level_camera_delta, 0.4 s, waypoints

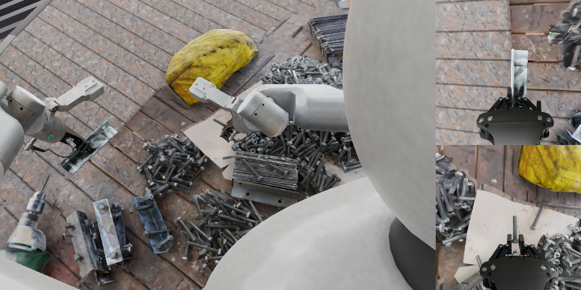R 28 754 561, -23 83 51, 56 -31 77, 13. L -327 741 501, 12 92 38, 79 14 -59, 3. Camera 811, 0 83 56, 100 0 0

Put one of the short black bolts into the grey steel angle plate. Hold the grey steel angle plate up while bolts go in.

R487468489520457488487 L550470501509549510497
